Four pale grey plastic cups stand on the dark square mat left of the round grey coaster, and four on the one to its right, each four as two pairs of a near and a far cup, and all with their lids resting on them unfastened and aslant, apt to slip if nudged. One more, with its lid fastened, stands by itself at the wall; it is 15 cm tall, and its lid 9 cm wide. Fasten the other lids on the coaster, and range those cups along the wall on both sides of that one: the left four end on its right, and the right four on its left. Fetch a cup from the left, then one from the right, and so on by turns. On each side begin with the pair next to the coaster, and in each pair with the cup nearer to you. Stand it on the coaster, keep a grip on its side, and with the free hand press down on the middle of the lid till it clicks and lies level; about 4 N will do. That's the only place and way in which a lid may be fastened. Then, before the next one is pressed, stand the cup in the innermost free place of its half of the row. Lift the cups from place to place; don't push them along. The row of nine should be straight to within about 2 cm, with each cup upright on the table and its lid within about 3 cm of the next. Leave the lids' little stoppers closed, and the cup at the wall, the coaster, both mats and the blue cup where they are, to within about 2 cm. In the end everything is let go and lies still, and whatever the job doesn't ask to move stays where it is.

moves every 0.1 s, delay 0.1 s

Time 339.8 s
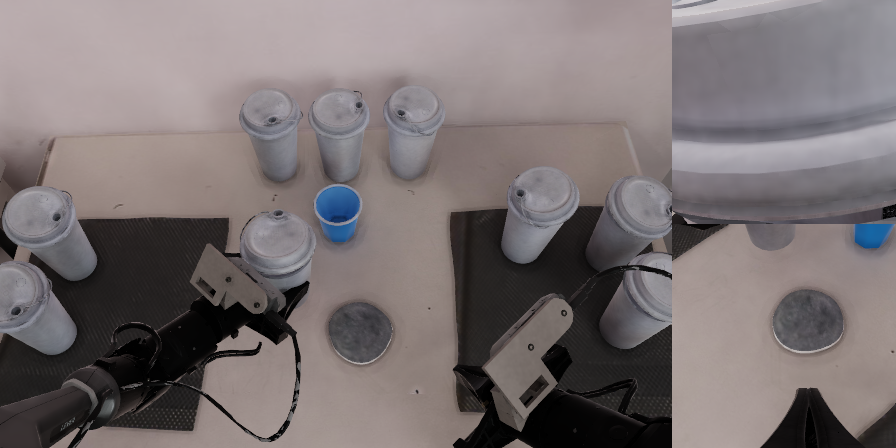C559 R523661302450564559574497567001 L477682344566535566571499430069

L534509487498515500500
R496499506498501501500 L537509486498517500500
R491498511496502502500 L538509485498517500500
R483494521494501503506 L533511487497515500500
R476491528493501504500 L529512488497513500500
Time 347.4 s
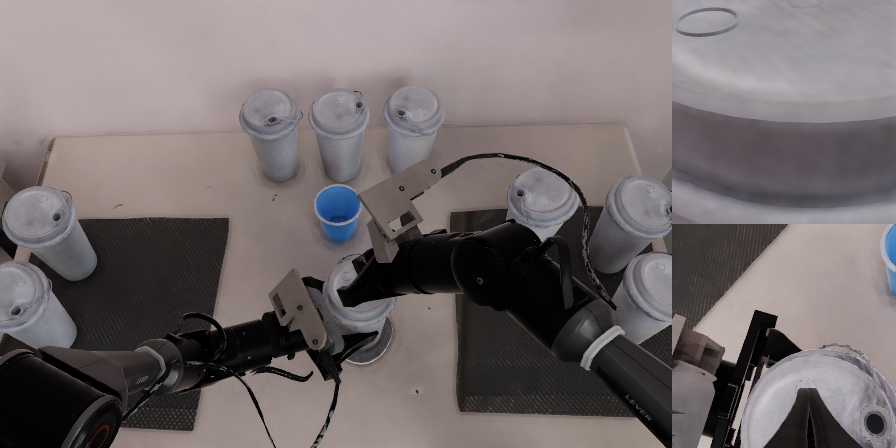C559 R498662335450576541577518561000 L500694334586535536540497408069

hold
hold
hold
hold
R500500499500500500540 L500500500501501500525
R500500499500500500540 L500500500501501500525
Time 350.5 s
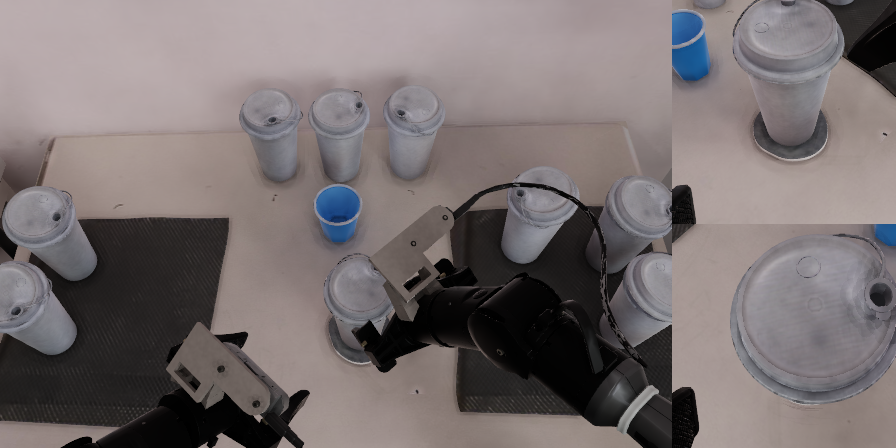C559 R506668323460581543574501567092 L475666307557558558573498431093

R505508498501498495500 L494496502498499504500
R505508499501498495500 L495498503498499504500
R504507500500498496500 L495498503498499504500
R503506501500499497500 L495498502498499505500
R503505502500499497500 L496499503499499504500
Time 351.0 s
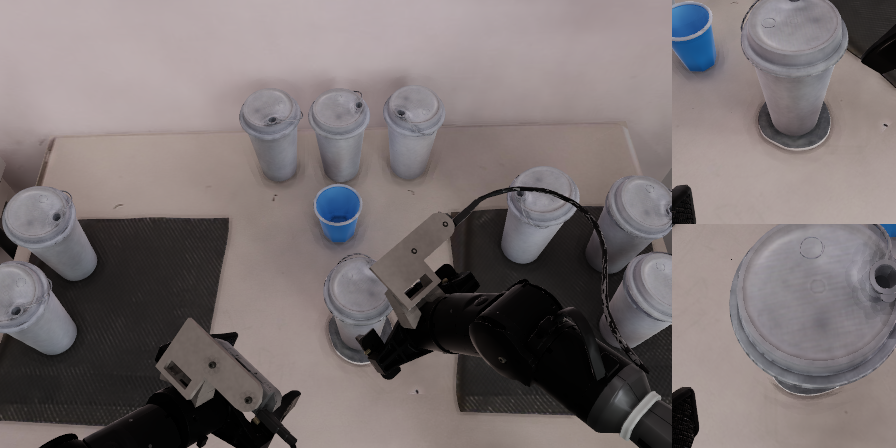C559 R507669322461581543573499568092 L473663306555561557573498432093

R503505502 L498501504499499503500
R503505502 L499502505
R502505502 L499502505
R502504501 L500502505
R502504501 L500503505
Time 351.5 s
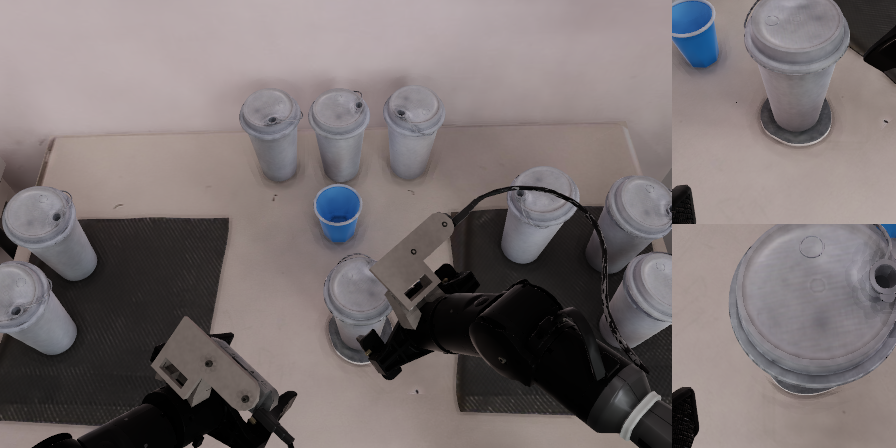C559 R507669322461581543573498569092 L472662305554562557574498433093

R501504500 L500503504
R500503500 L500504503
R500502500 L500504502
L500503502
hold
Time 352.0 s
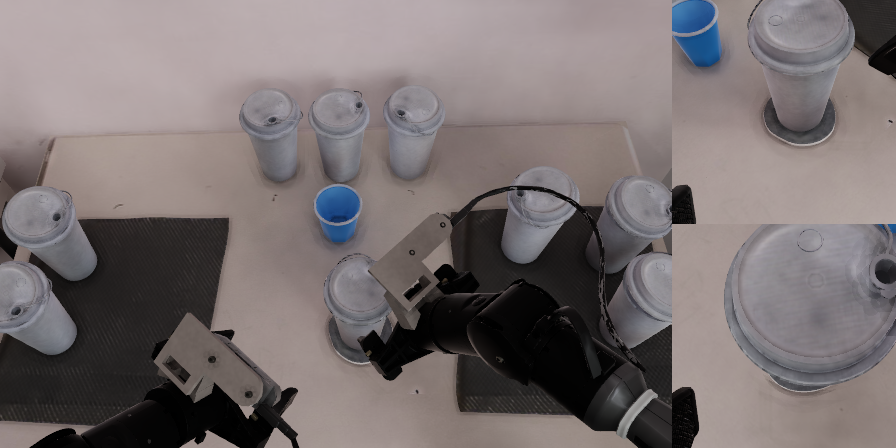C559 R507670322462582543573497569092 L472663306553563557574498433093

hold
hold
hold
R498504503
R495509506
R491518512
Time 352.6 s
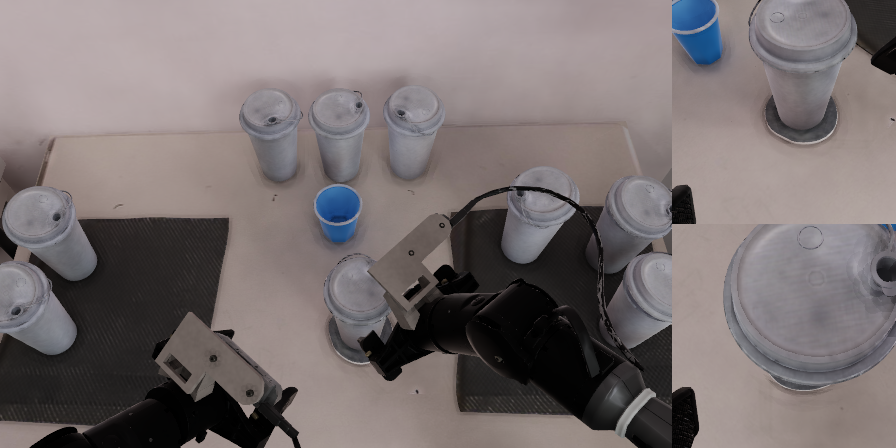C559 R507671322463583542572498569092 L472663307552564557574499433093

R488521517
R490518514
R491516512
R492513510
R492512509
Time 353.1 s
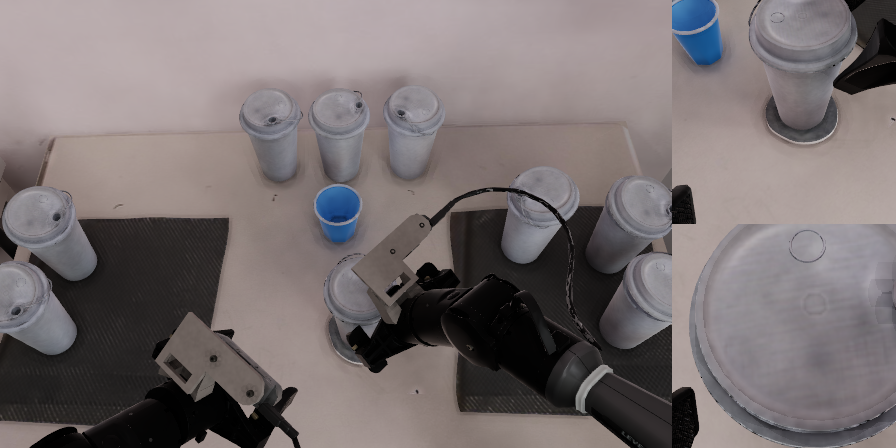C559 R503679327464583542572497569092 L472663307552564557574499433093

R493510508
R494507506
R496503504
R496502504
R496502504
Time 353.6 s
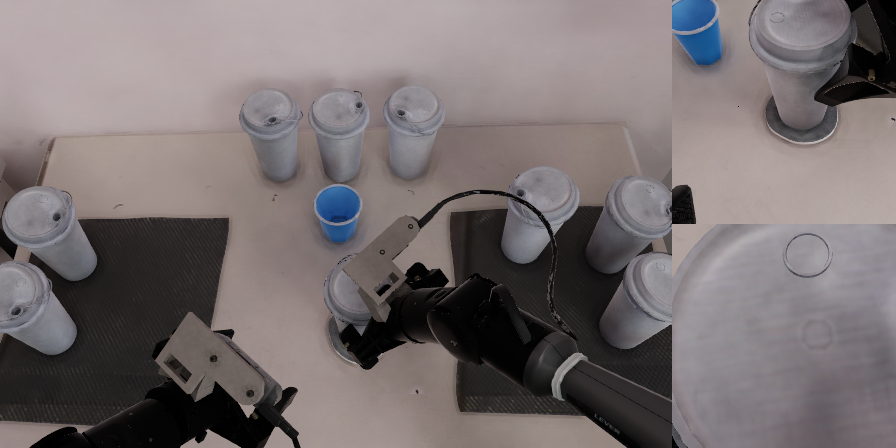C559 R501684329464583542572496570092 L472663307552564557574499433093

R496503505
R495503505
R496500504
R497498503501501503500
R498495502502501503500
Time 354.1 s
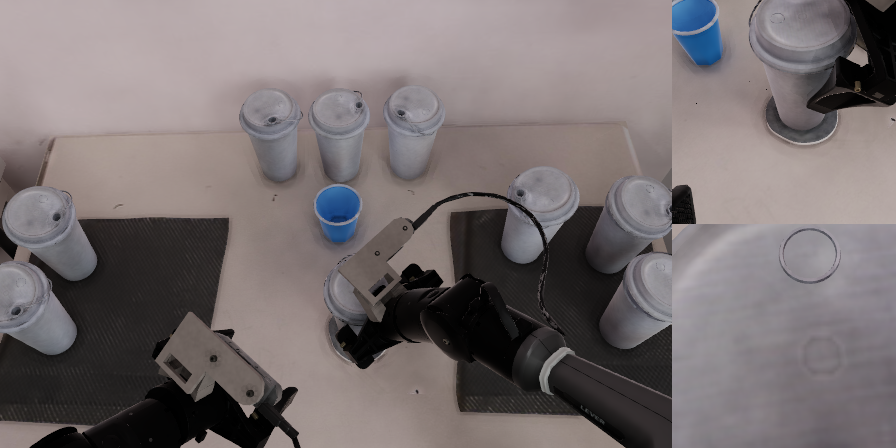C559 R500687330464584541572496570092 L472663307552564557574499433093

R499495502502501503500
R499495501
R499495500
R500495500
R500496500
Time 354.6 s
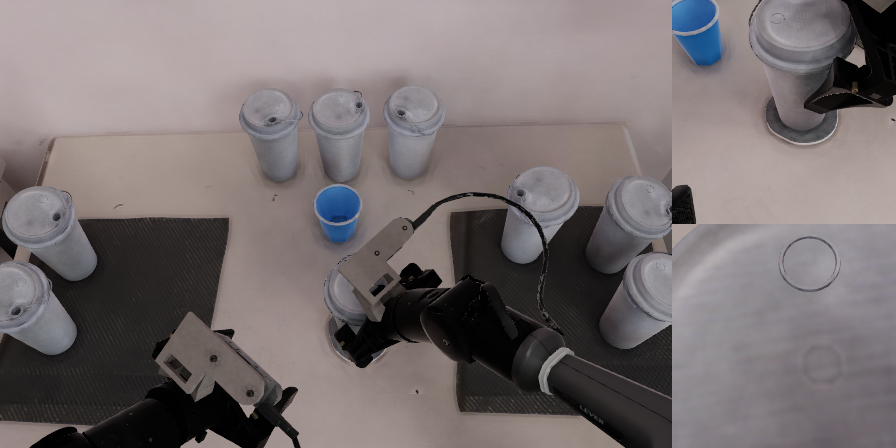C559 R500687331463583542572496569092 L472663307552564557574499433093

R500496500
R500496501
R500498500
hold
hold
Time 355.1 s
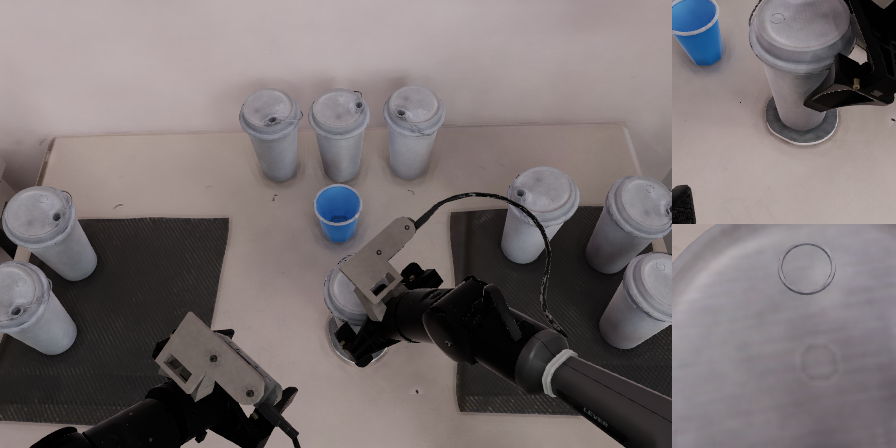C559 R500686331462582543572497569092 L472663307552564557574499433093

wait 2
R500500500500500500495
R500500500500500500495
R500500500500500500492
R500500500500500500492
R500499500500500500492
R500499500500500500492
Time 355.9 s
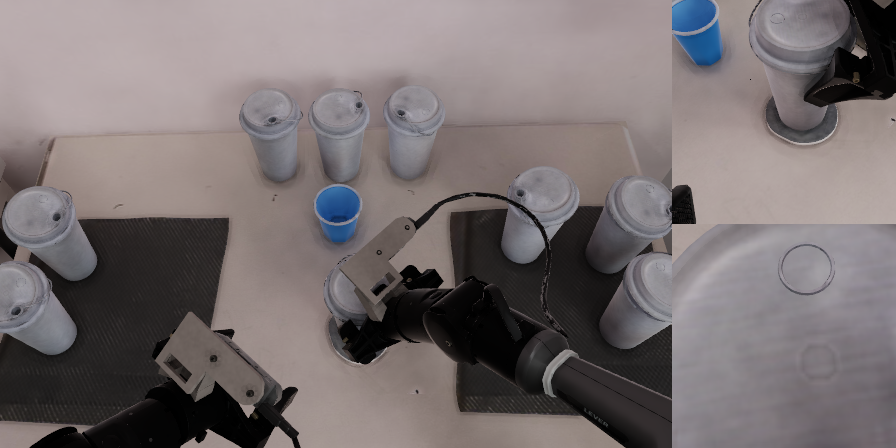C559 R500686331462582543572497569081 L472663307552564557574499433093

R500499500500500500492
R500499500499500500492
R501493502499500500492
R502487503500500499492
R509481514500502499492
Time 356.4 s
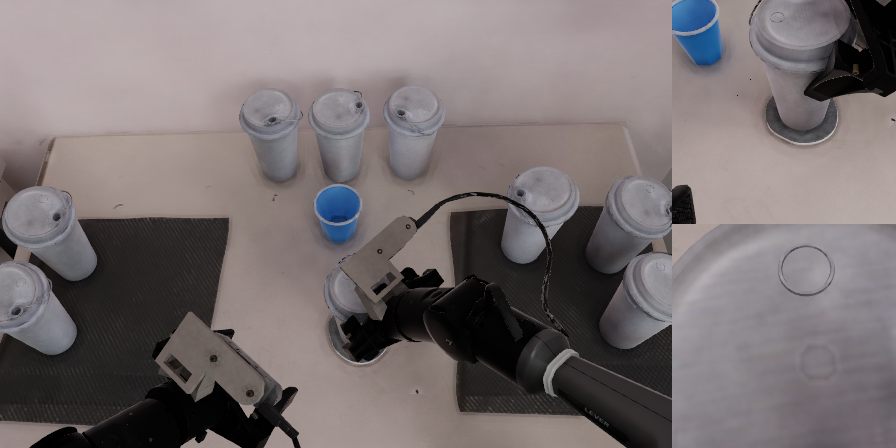C559 R500685331462582543573498569071 L472663307552564557574499433093

R516478524501504500495
R515484521500503500506
R517487523500503499500
R519489527500504499500
R522489532500505499500
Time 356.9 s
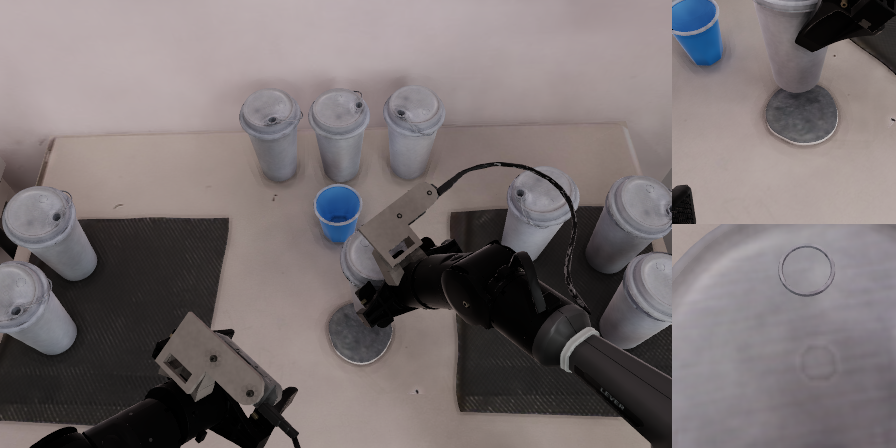C559 R506678339464582546577497564071 L472663307552564557574499433093

R517494524499503499500
R517496524499503499500
R518495527499503499500
R521493532499505499500
R516495524499503500500
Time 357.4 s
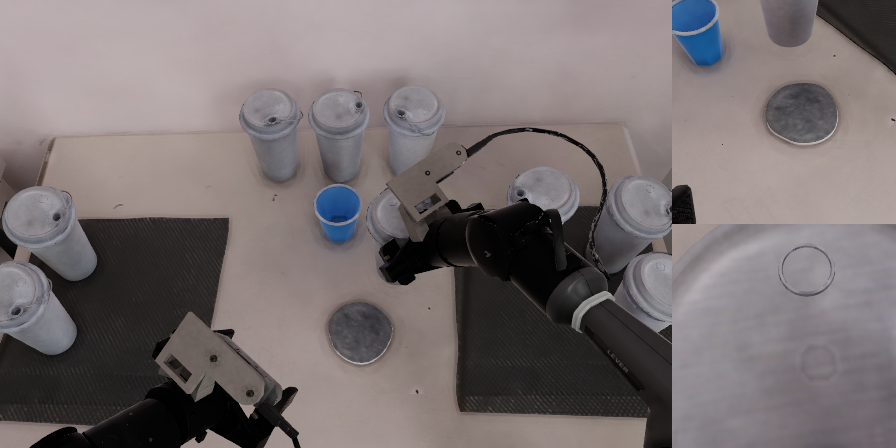C559 R514674351468581548581497558071 L472663307552564557574499433093

R517496524499504500500
R519496527499504500500
R522494532499505500500
R516495523499503500500
R517495523499504500500
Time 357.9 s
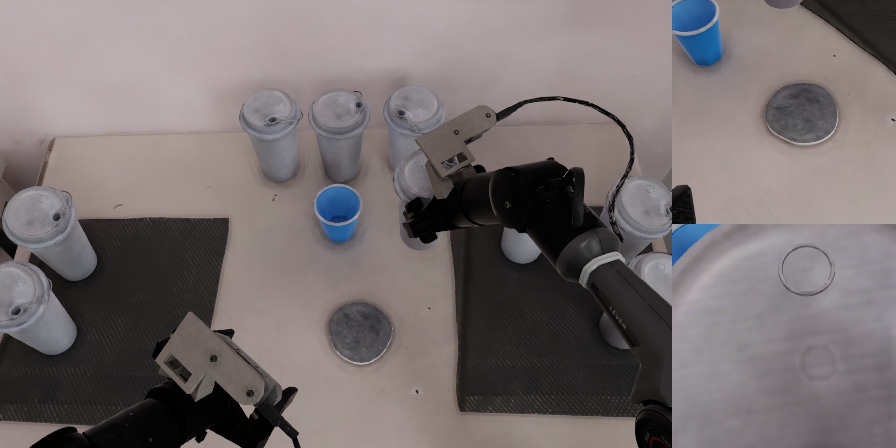C559 R523673364472582551586497551071 L472663307552564557574499433093

R518495527499504500500
R522494532500505500500
R517495523500504500500
R517496523500504500500
R519497527500505500500
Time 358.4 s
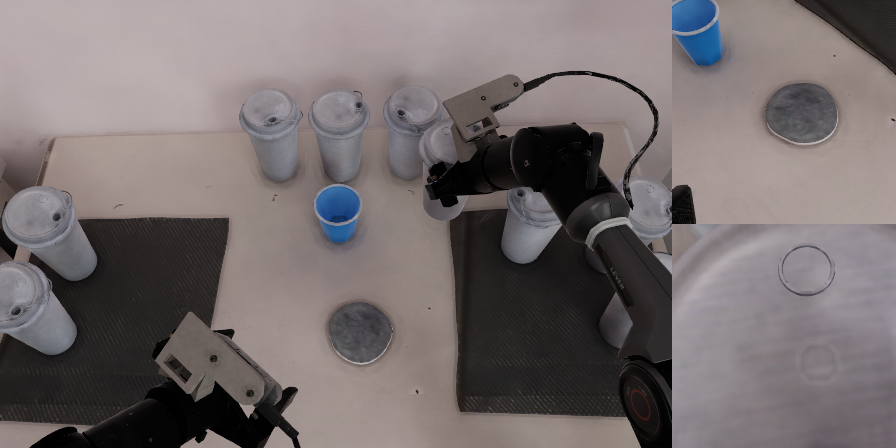C559 R531672375477582552589497545071 L472663307552564557574499433093

R523496532500506500500
R518496523500505500500
R519500522500506500500
R520503525500507500500
R523505531501508500500
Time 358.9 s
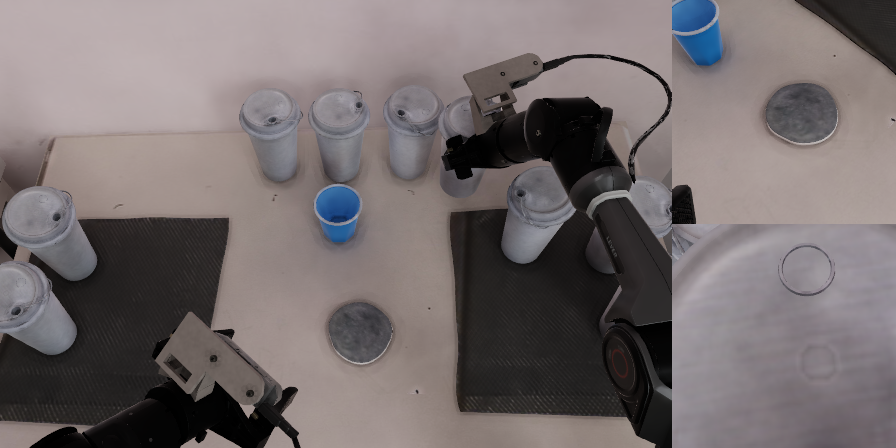C559 R539674386480582553593498537071 L472663307552564557574499433093

R517501521501506500500
R515504521501506500500
R511506521501506500500
R508507522502506500500
R508505518502506500500
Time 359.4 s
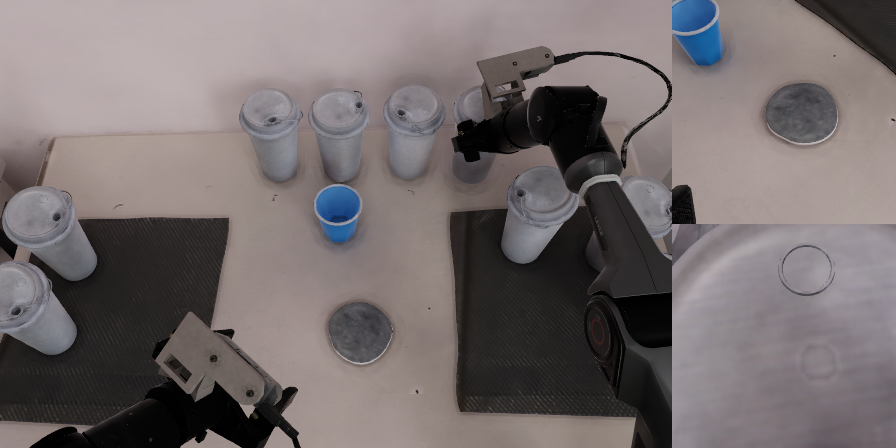C559 R545682397485583554596499528071 L472663307552564557574499433093

R507502514502504499500
R505498512503503499500
R503495510503502499500
R503492508503502500500
R503495506503502500500
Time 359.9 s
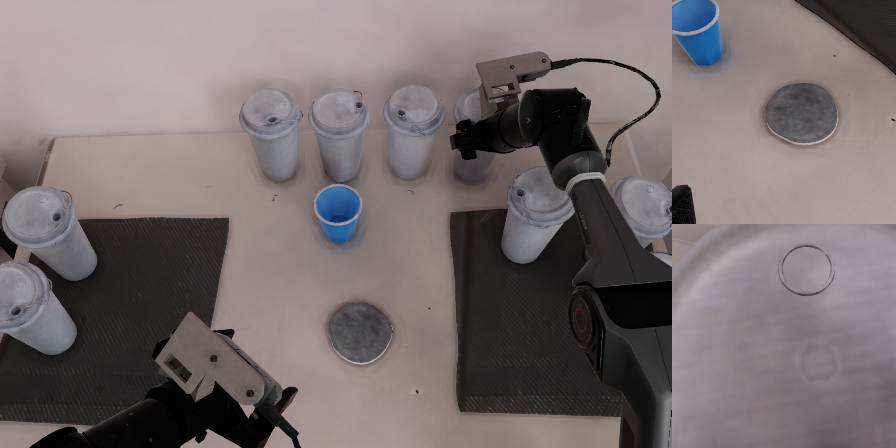C559 R546688402488583554597499524071 L472663307552564557574499433093

R503494503
R502497503
R502500502
R502502502
R502501500
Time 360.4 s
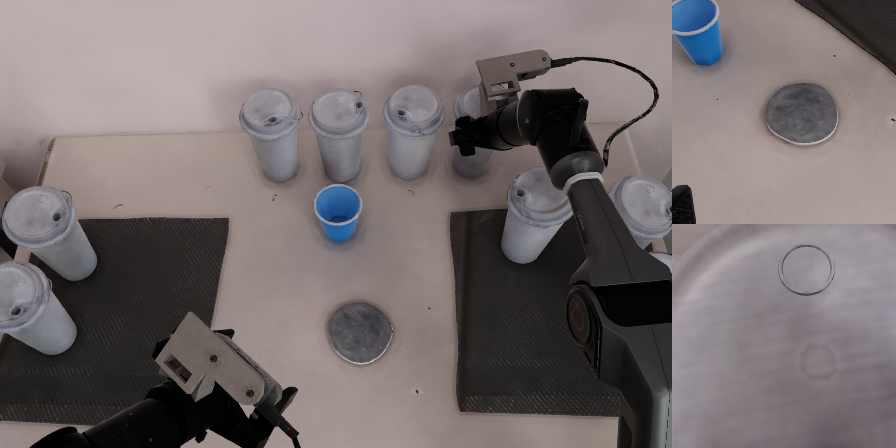C559 R546688404488582557597499522071 L472663307552564557574499433093

R502501499
R502501498
R502501498
R503501498
R502501498
R502501498
R502501498
R502501498
R502501498
R501501498
R501501498
R501501498
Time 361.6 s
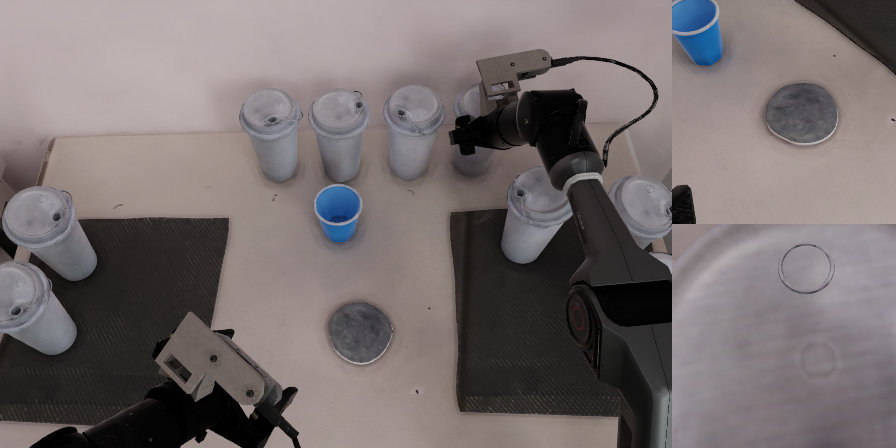C559 R546688405489581558598498522071 L472663307552564557574499433093

R501501498
hold
hold
R500501499499500500523
R499501499499500500523
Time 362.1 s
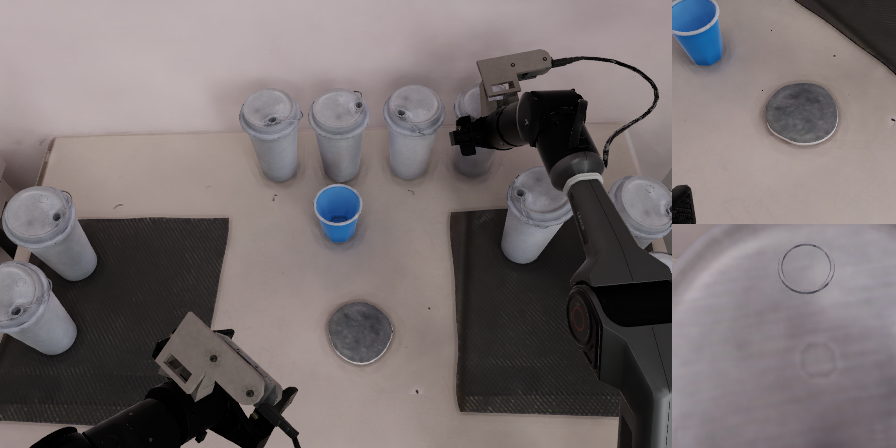C559 R547688404489582557598498522075 L472663307552564557574499433093

R499497501500500500513
R499488505504500501500
R499480503505500501500
R500477499504500501500
R502473494504500501500
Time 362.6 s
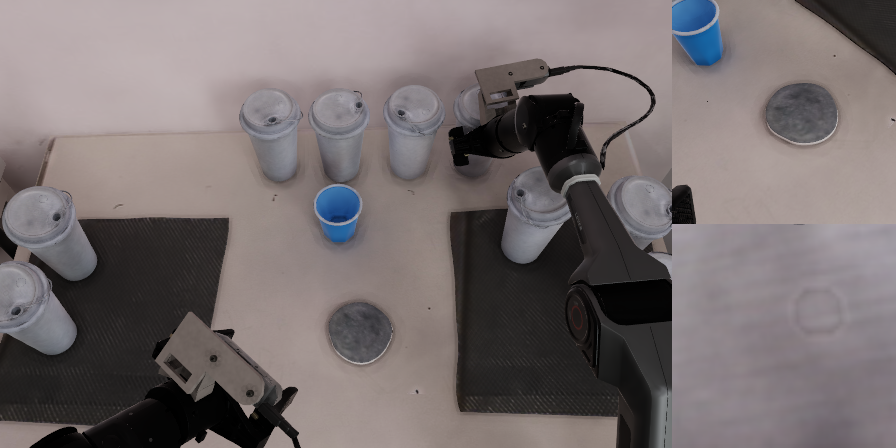C559 R547691403490584553597498522093 L472663307552564557574499433093

R502472490503500501500
R504472485
R506472482503499501500
R511468472504497501500
R515464464506495501500
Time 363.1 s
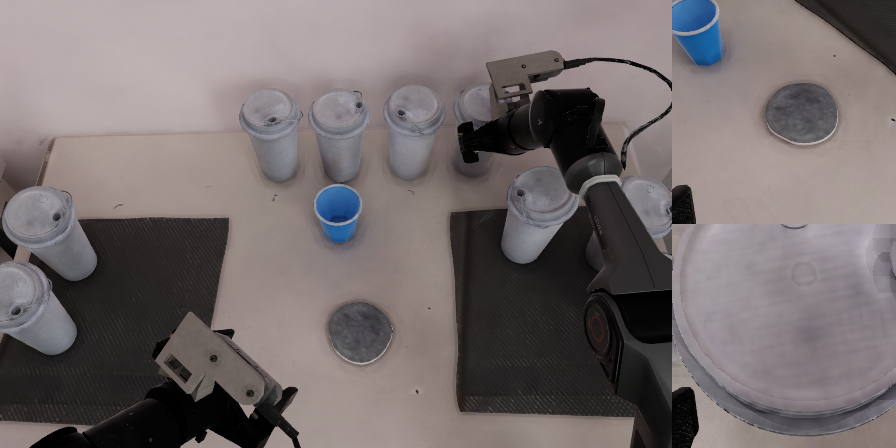C559 R549682396490583554597497523093 L472663307552564557574499433093

R513457460512497503500
R511452459516499505500
R505458462519502506500
R500467465519503506500
R498478474516504505500
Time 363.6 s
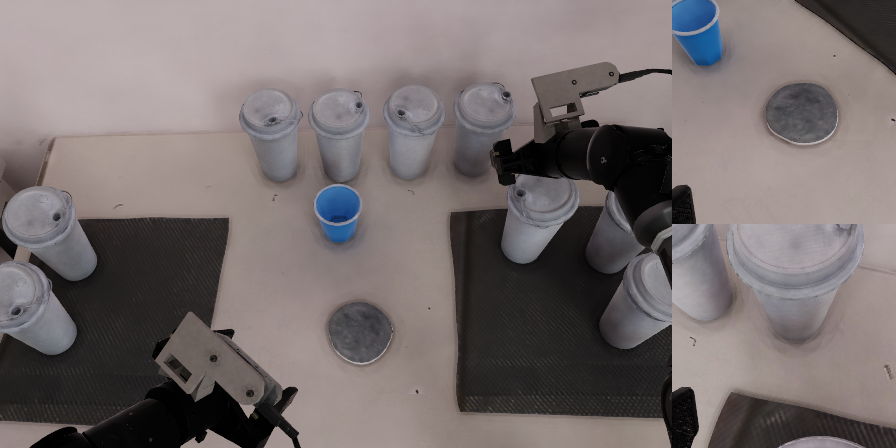C559 R555665378486573567597497524093 L472663307552564557574499433093

R496487473516504505500
R494492470516505504500
R493495471515505504500
R495501472515504504500
R498508471515504504500
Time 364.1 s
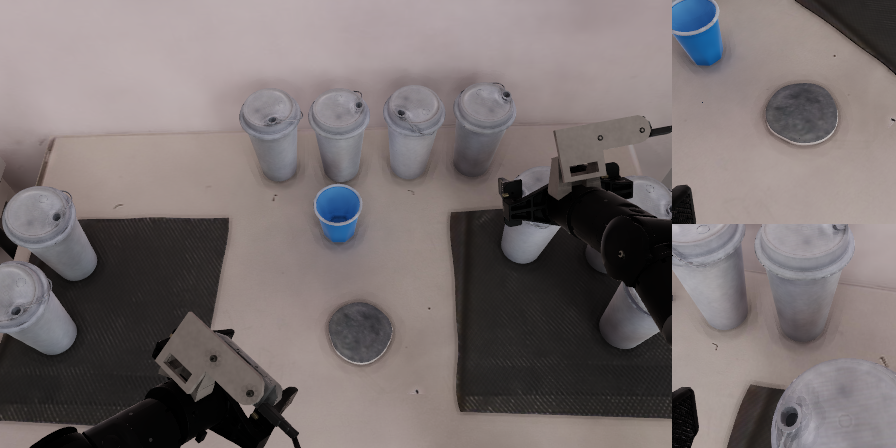C559 R554660362488558581598497517093 L472663307552564557574499433093

R499512477512503502500
R499520481510505502500
R500527484508506501500
R500526489506506501500
R499529494503510500500
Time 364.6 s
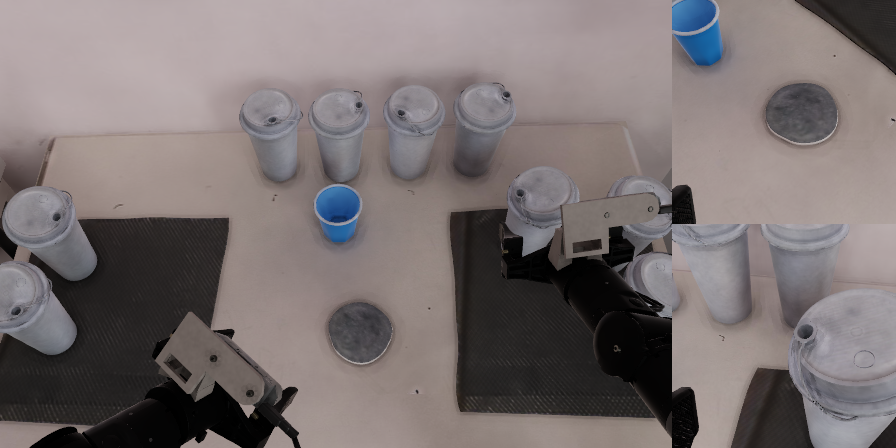C559 R554666349490546588599498512093 L472663307552564557574499433093

R498530499501514499500
R500527501499513498500
R503531506497513497500
R501531509496510497500
R498530510496509496500
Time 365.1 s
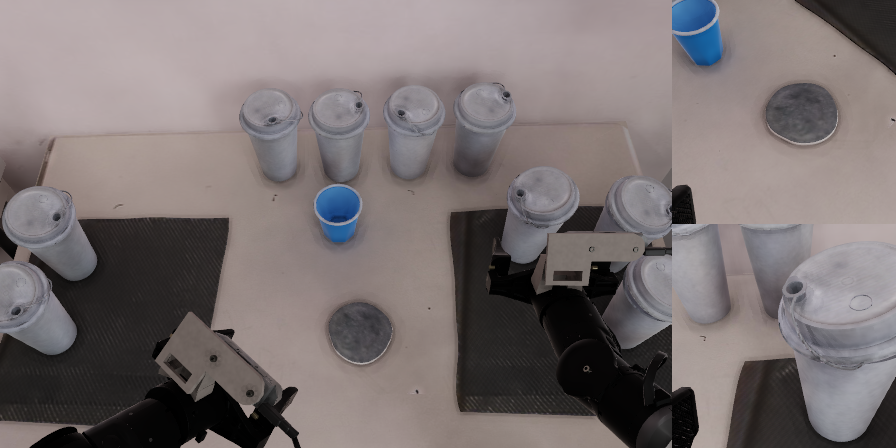C559 R553672347503543590600501497093 L472663307552564557574499433093

R498528508496507496500
R498524508497506496500
R497520509497504496500
R496518510498503497500
R496516511498503497500
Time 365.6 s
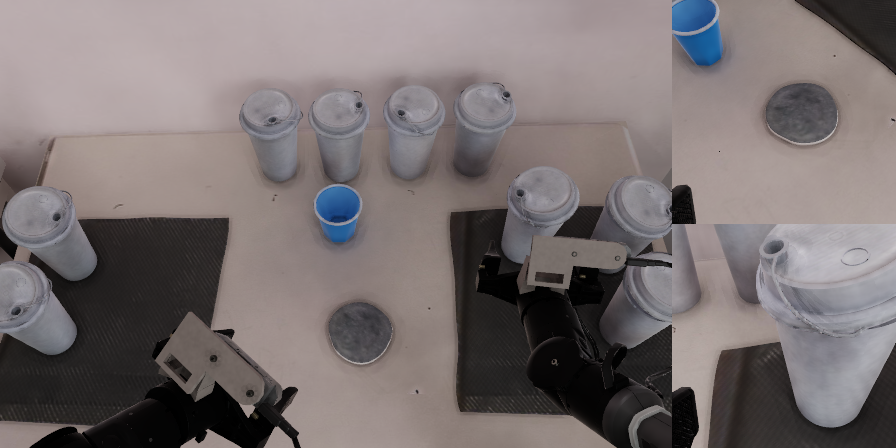C559 R553679349512545588599500487093 L472663307552564557574499433093

R496515511498503497500
R495514510498502497500
R496512508498501496500
R496510506499500496500
R496509506499499496500
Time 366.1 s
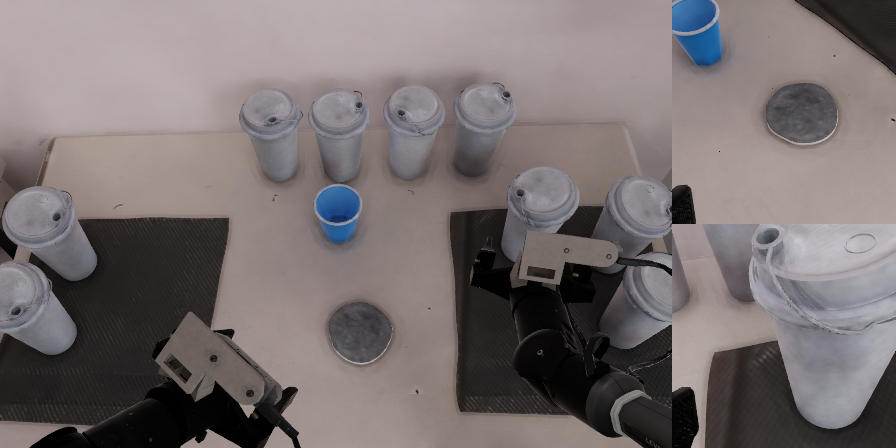C559 R553681351516546587598500482093 L472663307552564557574499433093

R496509505499498496500
R496509505499498496500
R496509505499498496500
R497507504499499497500
R497503503
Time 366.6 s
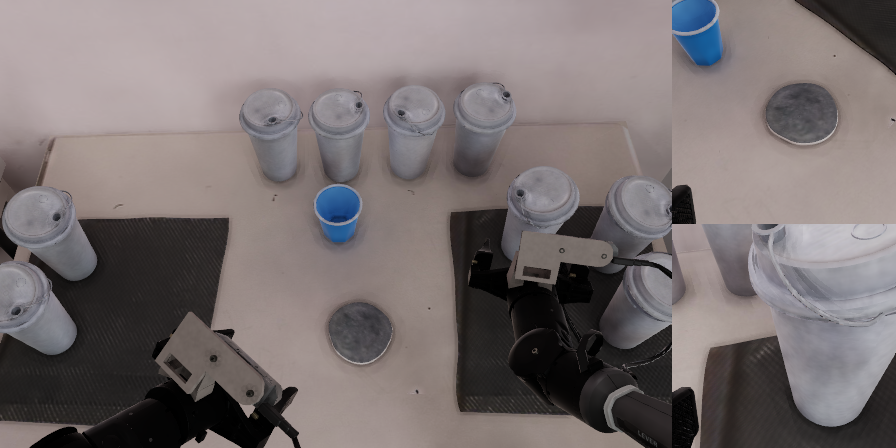C559 R553683351516547587598498482093 L472663307552564557574499433093

R499500502
hold
hold
hold
hold
R503503504501503499500
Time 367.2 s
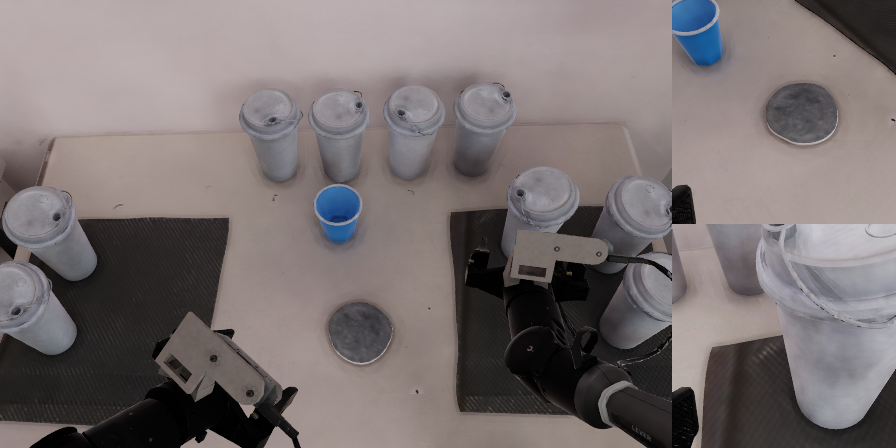C559 R552683352516547587598497483093 L472663307552564557574499433093

R505506508502506500500
R509512516505512501500
R512515522507516502500
R509510517506513502500
R509507516506512502500
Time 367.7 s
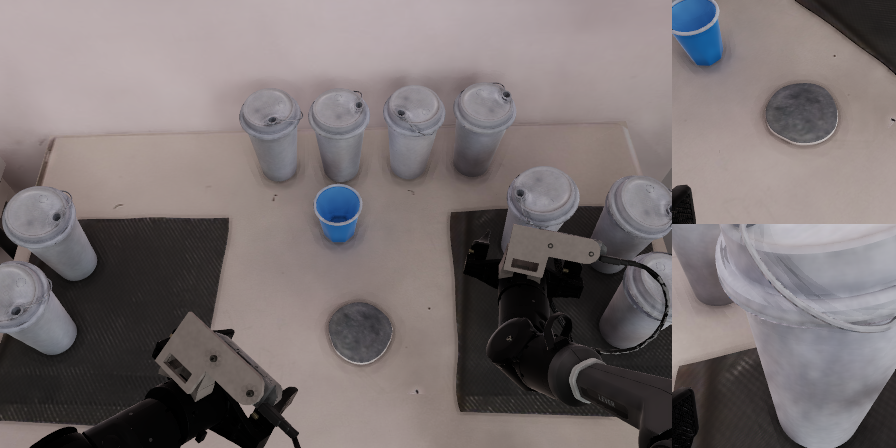C559 R555688357528544586596496471093 L472663307552564557574499433093

R509505516505511502500
R511505516505511502500
R511504513504510502500
R511503510504509502500
R510501507503508502500
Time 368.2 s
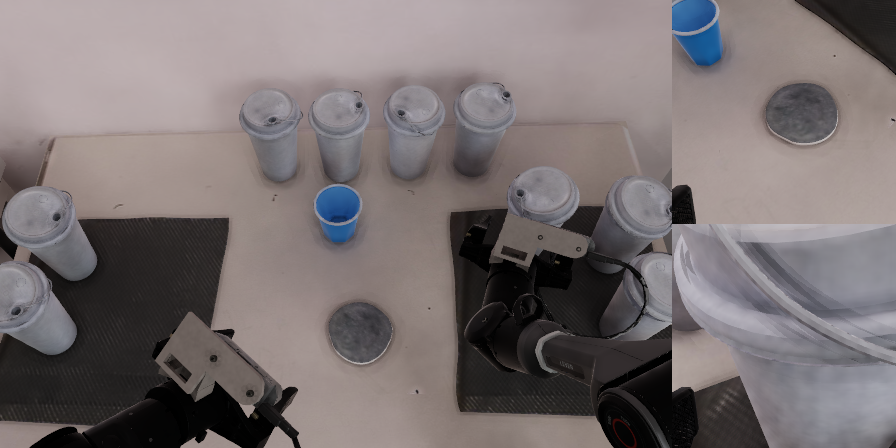C559 R557692364537539584592498461093 L472663307552564557574499433093

R511499506503507502500
R511498506503506501500
R511498506503506501500
R510498506503506501500
R509497504503505502500
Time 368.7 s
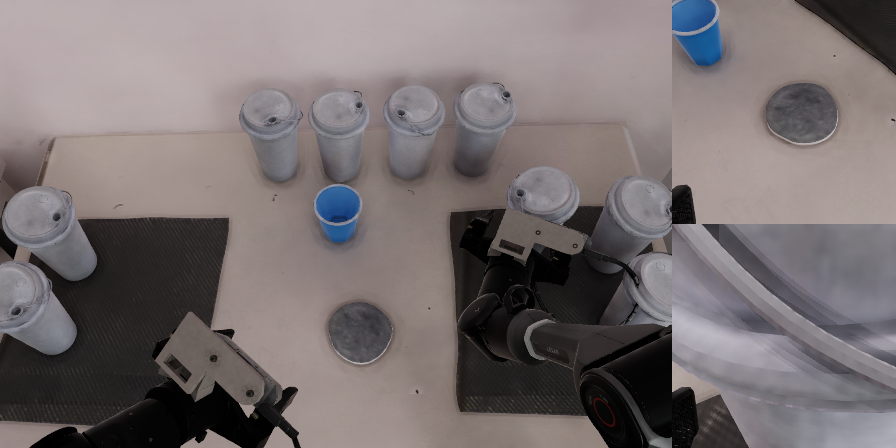C559 R559694367541538583590498456093 L472663307552564557574499433093

R508495502503504502500
R507494500503504502500
R506494499503503501500
R506494499502503501500
R506494499502503502500
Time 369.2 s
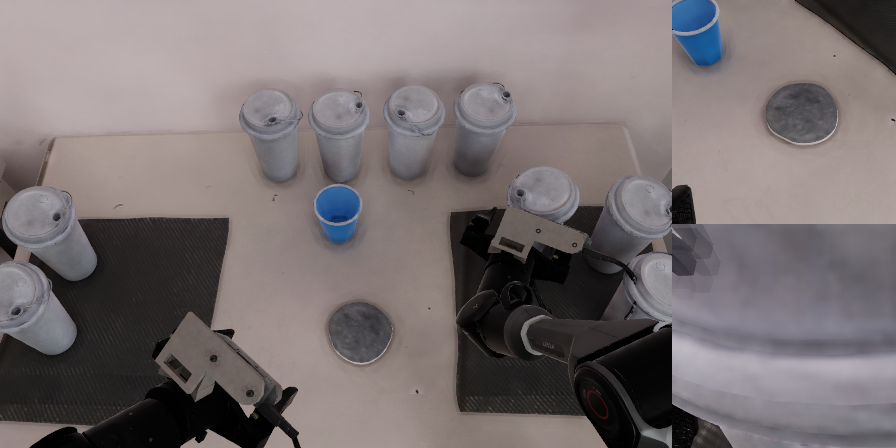C559 R559695368543538582589499454093 L472663307552564557574499433093

R505495499502502501500
R504495499
R502495499
R501496499
R500498499
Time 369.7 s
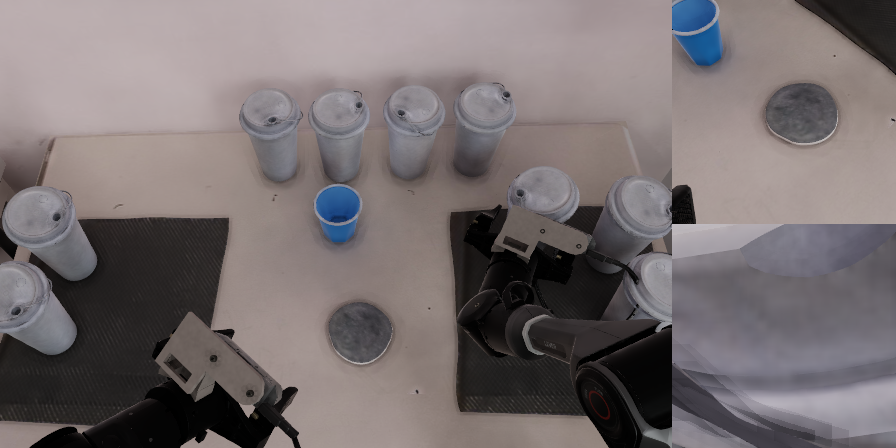C559 R561694368545537582588501452093 L472663307552564557574499433093

hold
hold
hold
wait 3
R500500500500500500495 L500500500500500500495
R500500500500500500495 L500500500500500500495
